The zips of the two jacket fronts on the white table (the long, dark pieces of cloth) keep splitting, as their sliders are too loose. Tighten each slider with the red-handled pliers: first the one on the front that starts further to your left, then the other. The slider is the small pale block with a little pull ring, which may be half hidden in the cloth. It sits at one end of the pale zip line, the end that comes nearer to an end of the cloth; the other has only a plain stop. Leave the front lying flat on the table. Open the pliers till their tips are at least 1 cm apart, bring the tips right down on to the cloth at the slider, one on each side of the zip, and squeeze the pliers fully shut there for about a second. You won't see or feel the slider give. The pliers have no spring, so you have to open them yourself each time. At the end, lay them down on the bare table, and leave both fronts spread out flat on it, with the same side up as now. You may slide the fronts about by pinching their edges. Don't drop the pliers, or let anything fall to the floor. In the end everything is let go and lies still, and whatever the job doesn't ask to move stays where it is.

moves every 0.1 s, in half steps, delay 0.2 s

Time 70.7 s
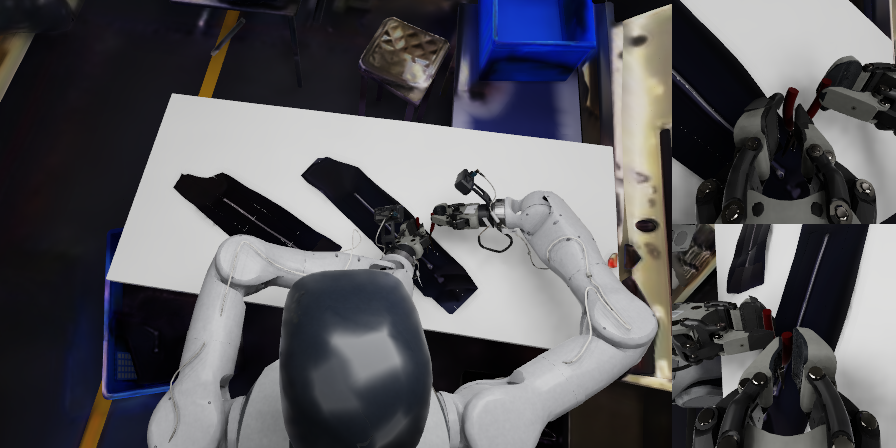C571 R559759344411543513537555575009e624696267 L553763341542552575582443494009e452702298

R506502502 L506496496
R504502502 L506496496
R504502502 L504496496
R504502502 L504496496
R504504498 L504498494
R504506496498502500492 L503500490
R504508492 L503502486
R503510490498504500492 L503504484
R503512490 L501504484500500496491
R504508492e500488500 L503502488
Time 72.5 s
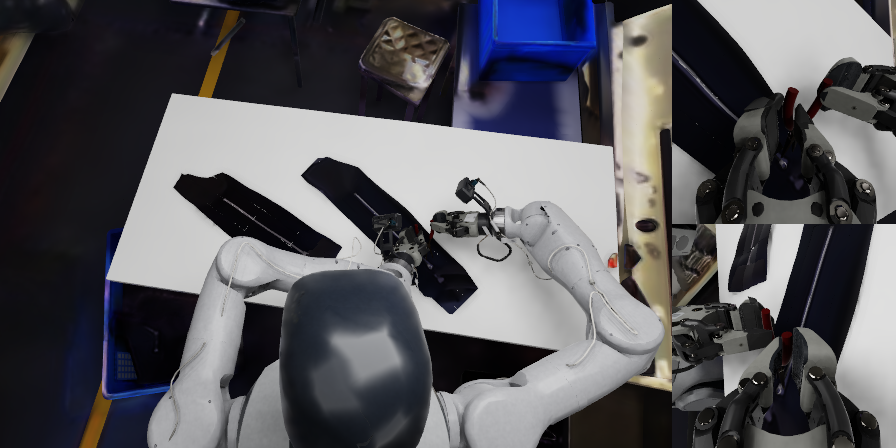C571 R558762340410542515538555574009e626695264 L552765336542551575581442495009e452704298

R504508494498500500492 L503502488
R502510492 L501502488500498498491
R501512490 L501506486
R504510492 L503504488
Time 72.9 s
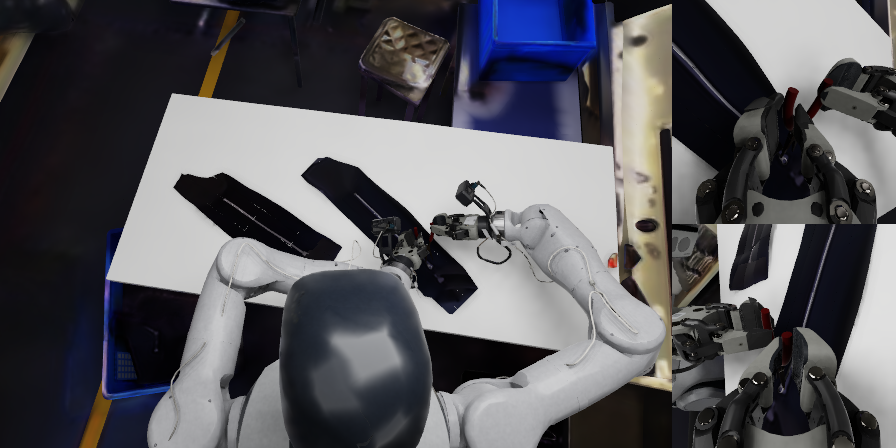C571 R558762339410541515538556574009e626695264 L552766335542550576581441495009e451705298

R504510496500502500492 L504504492
R504514496 L504506492
R504512496 L504506492e498516496
R504512498 L504506494e498518496
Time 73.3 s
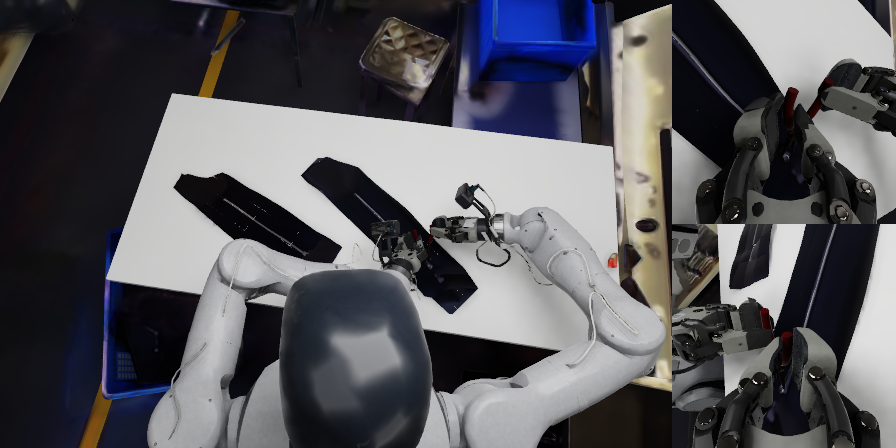C571 R558764337410541515537556574009e626695263 L551768334541551576581441496009e452707297

R504514502 L504508496
R504516502e496496508 L504510498
R504516502e496498506 L504510498
R504514500 L504508498
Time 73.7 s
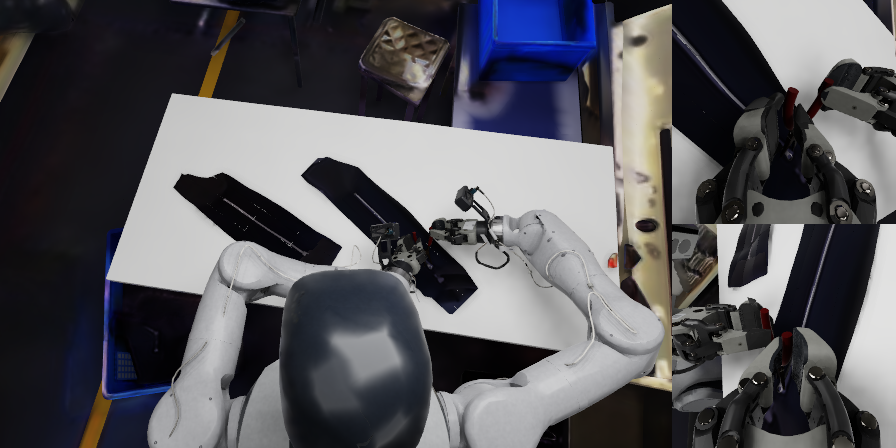C571 R558766337410540515538556574009e626696263 L551770333541551576580441496009e451709297

R504512502 L504506498
R504508502e498494504 L504502498
R504506500e498490504 L504500496
R504504500e498488504 L504498496
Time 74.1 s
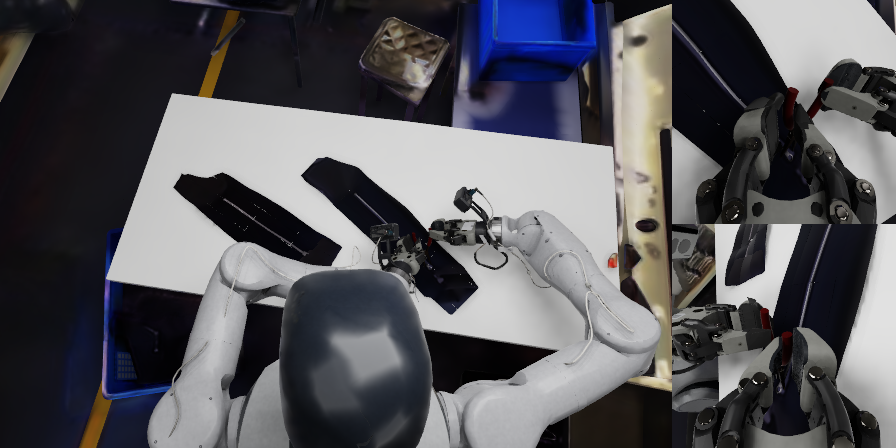C571 R558767337410541515538556574009e626697264 L551771333541551576581441496009e452710297

R504504500 L504498496
R504504500 L504498496
R504504500e498492504 L504498496
R504504500e498490504 L504498496
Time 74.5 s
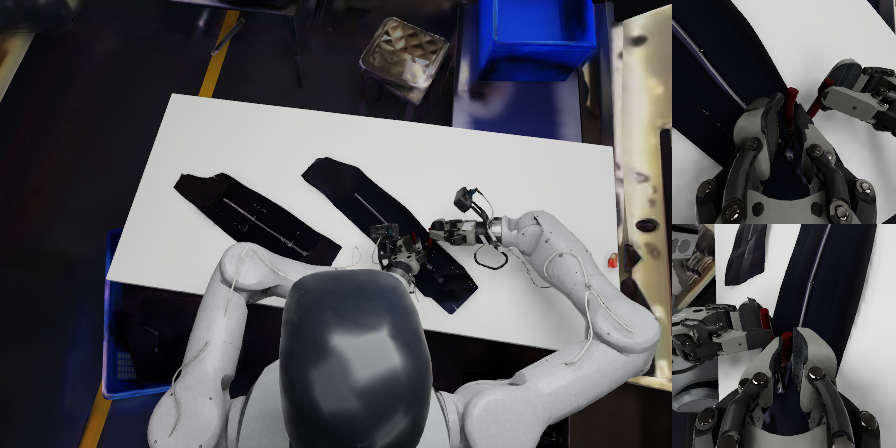C571 R558767337410541515538556574009e626697264 L551771333541551576580441496009e452710297

R502504500e498490504 L504498498
R500500500 L500500500
hold
R500500498
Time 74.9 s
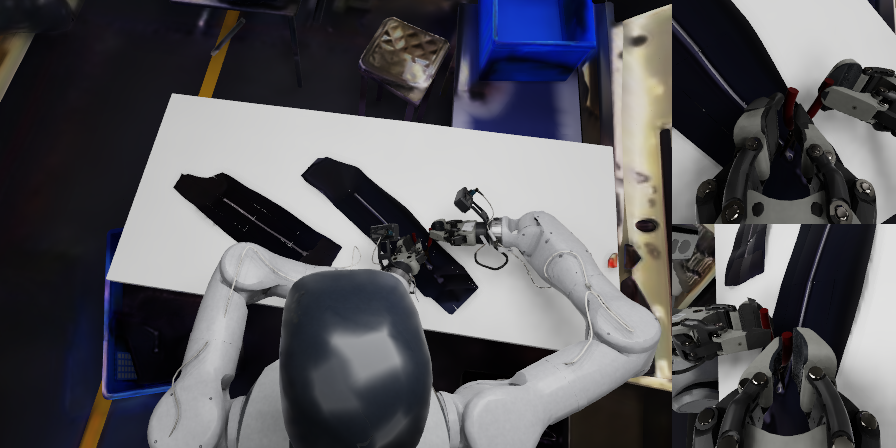C571 R558767337410541515538556573009e626697264 L551771333542551576580441496009e452710297

hold
hold
hold
hold
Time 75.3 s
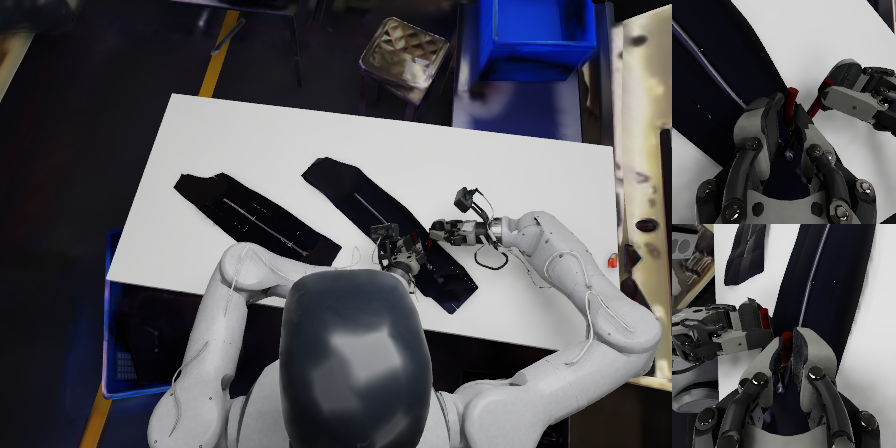C571 R558767337410541515538556573009e626697264 L551771333542551575580440496009e452709297

R498500500502496496492 L502498502498504506491
R494500500502492492492 L506496504499508510491
R490498503503488488492 L506494506497512512491
R488498503505486486492 L506494508497514514491
R492498504504492492492 L504494506499508510491
R494498502504492492492 L504494506499508510491
